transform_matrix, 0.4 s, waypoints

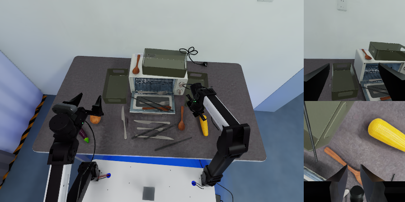R 360 -235 100, 16 -3 -99, -86 -49 -12, 22. L 269 275 359, 98 -18 -8, -17 -98 12, 88. Camera -90 8 939, 52 0 -85, 4 -100 2
right matrix: 0.484 -0.860 0.158 0.360 -0.869 -0.495 -0.031 -0.235 0.105 -0.123 -0.987 0.100; gripper: 0.022
left matrix: 0.095 -0.166 0.982 0.269 0.104 -0.979 -0.175 0.275 0.990 0.119 -0.076 0.359; gripper: 0.088

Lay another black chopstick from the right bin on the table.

right matrix: 0.568 -0.803 0.180 0.502 -0.808 -0.586 -0.065 -0.314 0.157 -0.108 -0.982 0.133
left matrix: 0.095 -0.166 0.982 0.269 0.104 -0.979 -0.175 0.275 0.990 0.119 -0.075 0.359
